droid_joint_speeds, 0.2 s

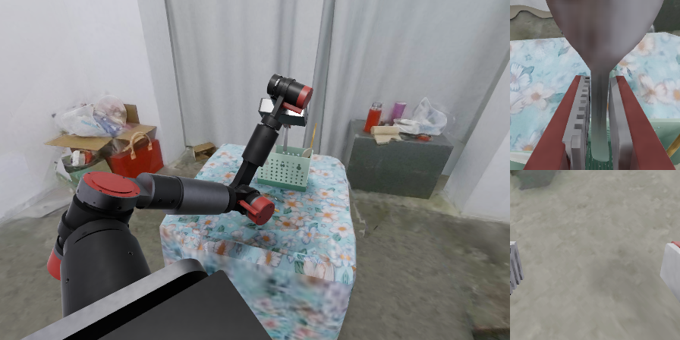R joints 112 -79 -85 -76 17 54 -9, 601 -389 -164, 72 2 -69, 0 -100 -3, 70. L joints -147 -81 89 -89 19 98 -17, 663 640 245, 64 46 -61, 58 -82 -1, 9. Torso joints 132. Base. Head 53 31. Camera 76 42 551, 51 69 -51, 81 -59 1

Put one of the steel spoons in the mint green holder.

[0.00, 0.00, 0.00, 0.00, 0.00, 0.00, 0.00, 0.00, 0.17, -0.01, -0.03, -0.10, 0.01, -0.06, -0.02, 1.00, 0.000, 0.000, 0.000, 0.00, 0.00, 0.00]
